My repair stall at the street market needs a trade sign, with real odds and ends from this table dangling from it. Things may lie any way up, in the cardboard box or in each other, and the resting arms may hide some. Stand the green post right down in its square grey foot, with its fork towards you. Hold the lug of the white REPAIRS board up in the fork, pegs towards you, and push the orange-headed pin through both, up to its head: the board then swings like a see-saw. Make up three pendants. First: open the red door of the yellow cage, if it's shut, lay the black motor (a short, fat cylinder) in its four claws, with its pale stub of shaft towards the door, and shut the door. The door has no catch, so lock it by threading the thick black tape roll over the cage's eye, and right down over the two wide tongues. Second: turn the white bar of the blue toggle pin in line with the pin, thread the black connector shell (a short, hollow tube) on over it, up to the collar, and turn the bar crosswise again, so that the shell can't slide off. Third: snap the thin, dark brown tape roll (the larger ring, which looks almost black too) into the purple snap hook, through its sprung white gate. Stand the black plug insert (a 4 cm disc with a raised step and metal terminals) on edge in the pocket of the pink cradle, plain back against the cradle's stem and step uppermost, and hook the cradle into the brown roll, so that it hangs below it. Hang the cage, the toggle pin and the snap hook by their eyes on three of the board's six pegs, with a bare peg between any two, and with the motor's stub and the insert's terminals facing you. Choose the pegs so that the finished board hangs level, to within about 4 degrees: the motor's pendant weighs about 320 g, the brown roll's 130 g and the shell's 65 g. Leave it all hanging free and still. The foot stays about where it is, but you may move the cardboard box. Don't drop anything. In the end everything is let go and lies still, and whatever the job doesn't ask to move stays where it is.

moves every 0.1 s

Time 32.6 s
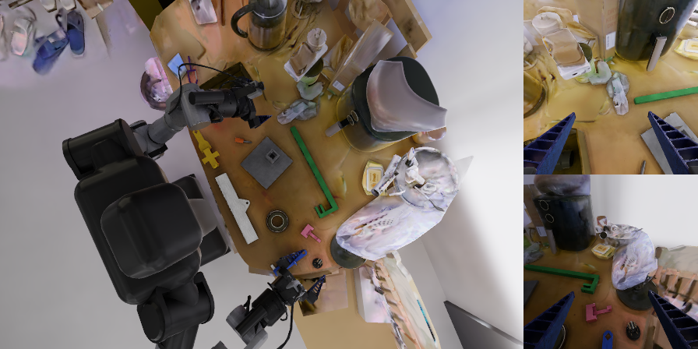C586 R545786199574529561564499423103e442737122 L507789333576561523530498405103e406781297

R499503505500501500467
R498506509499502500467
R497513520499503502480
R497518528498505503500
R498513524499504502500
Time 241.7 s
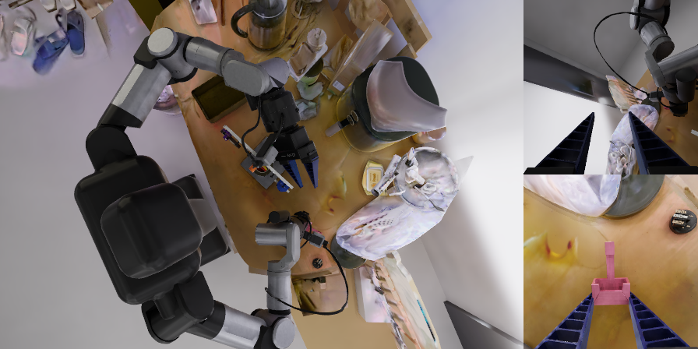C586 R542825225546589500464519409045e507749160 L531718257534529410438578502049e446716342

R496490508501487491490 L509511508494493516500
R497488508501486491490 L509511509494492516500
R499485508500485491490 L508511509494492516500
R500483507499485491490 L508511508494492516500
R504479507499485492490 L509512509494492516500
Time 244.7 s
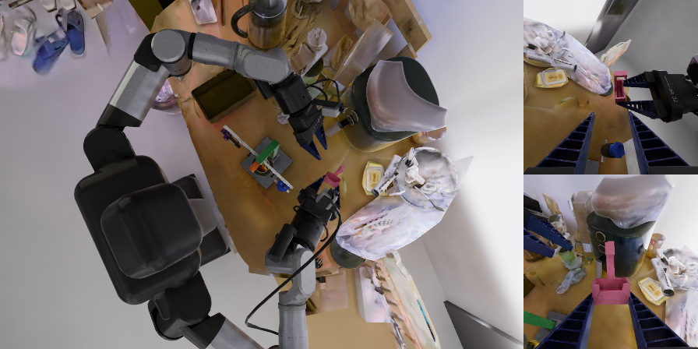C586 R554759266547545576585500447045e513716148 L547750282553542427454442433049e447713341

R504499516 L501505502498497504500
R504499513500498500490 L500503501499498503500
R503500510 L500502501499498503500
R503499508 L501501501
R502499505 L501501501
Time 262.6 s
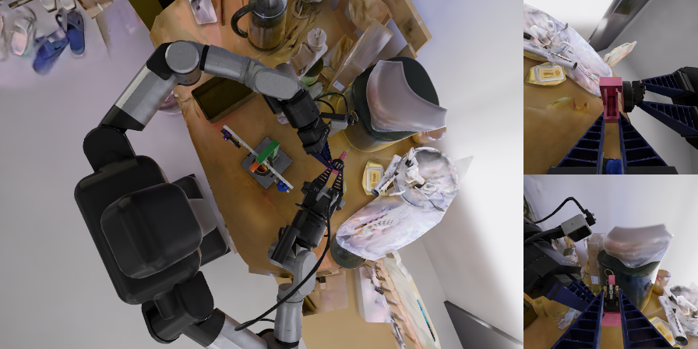C586 R557745275547518586588499452023e510734149 L554758275554544428461437433019e453716336

R504508506
R503507506
R503507506
R503506505
R502506504
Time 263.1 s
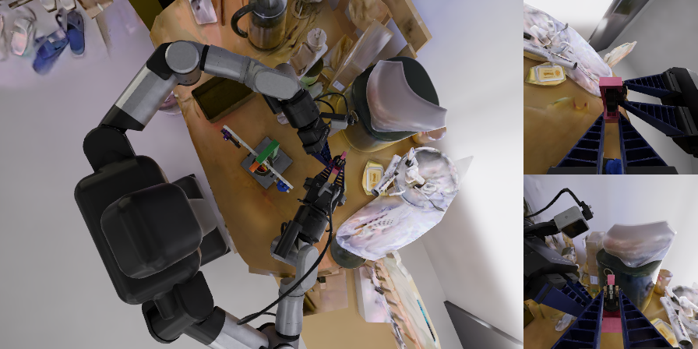C586 R558748277547518586588499452023e510737152 L554758275554544428461437433019e453716336

R500506500
R498507497
R498506497
R498506497
R498507496
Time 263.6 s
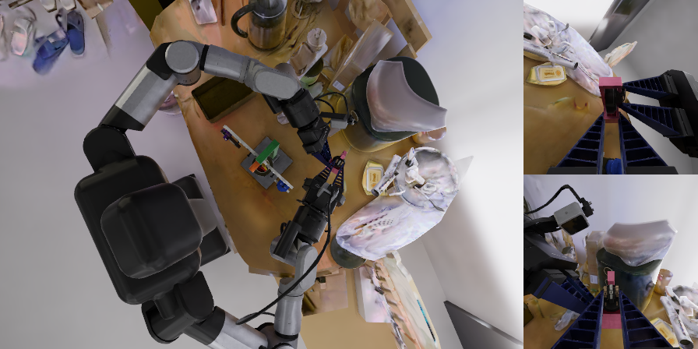C586 R558749277547517587588498453023e509738152 L554758275554544428461437432019e453716336

R497507495
R498507495
R498506496
R498505498
R499505499
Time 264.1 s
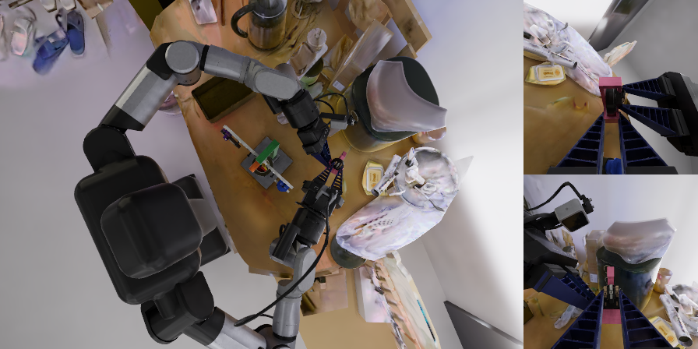C586 R558751275547517587588498452023e508738150 L554758275554544428461437433019e453716336

R499505499
R499504499
R499504499
R499505499
R499505499
R499504499
R499504499
R499505499
R499505499
R499504499
R499504499
R499505499
R499505499
R499504499
R499504499
R499504499
R499504499
R499505499
R499504499
R499503499499500500514
R500503500499500500510
R500502500499500501508
R498501502
R497499497
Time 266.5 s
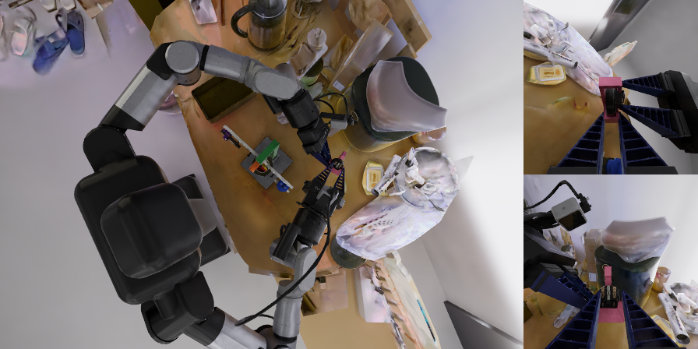C586 R558751275548518586588498452031e508737150 L554758275554544428461437433019e453716336

R495497492
R492494486
R490492481 L499502500
R492492483 L497507504
R493494487 L495511508501500502490
